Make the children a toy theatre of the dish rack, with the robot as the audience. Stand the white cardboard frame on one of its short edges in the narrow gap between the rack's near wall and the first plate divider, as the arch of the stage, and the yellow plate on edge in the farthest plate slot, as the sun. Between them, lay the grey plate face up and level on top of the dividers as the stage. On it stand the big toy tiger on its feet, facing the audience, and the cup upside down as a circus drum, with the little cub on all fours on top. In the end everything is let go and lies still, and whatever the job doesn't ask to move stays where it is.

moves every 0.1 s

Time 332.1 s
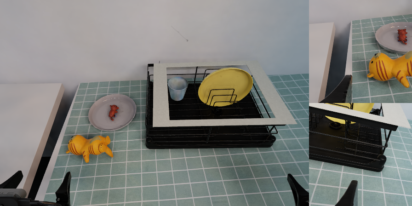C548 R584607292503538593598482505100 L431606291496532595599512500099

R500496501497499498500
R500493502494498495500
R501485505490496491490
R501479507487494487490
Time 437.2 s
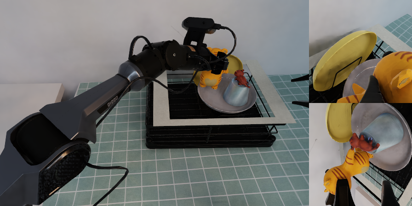C548 R577578327457564564501571429043 L540581361569547555569480430054

L499496500
L500498500
hold
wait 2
L506506500500498501490
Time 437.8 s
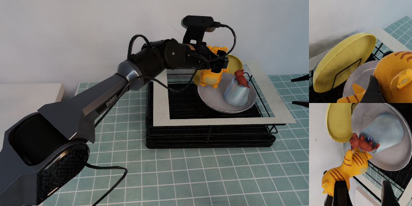C548 R577578327457564564501571429043 L540580362570546555569480430054

L511511500500496501490
L512516501500496500490
L514523499
L512524499
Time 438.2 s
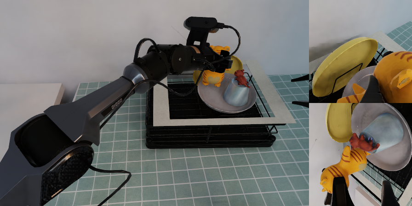C548 R577578327457564564501571429043 L542580362568544559571480433054

L509525499
L507524498498500503490
L506523498499500503490
L506520497
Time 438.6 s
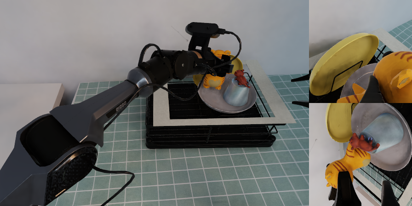C548 R577578327457564564501571429043 L543584362568544559572480433054

L506520498
L505521498
L505522497498501502490
L505521497498501502490
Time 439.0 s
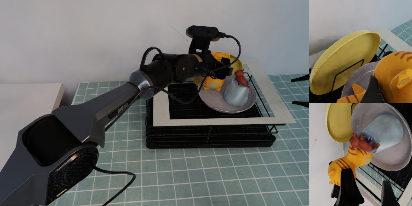C548 R577578327457564564501571429043 L543585363567544560572481433054

L505517497498501502490
L505515497
L505514497
L504514497
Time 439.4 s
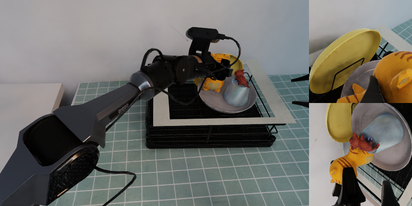C548 R577578327457564564501571429043 L544587363567544560572481433054

L505514497
L504511497
L502508498
L500504499
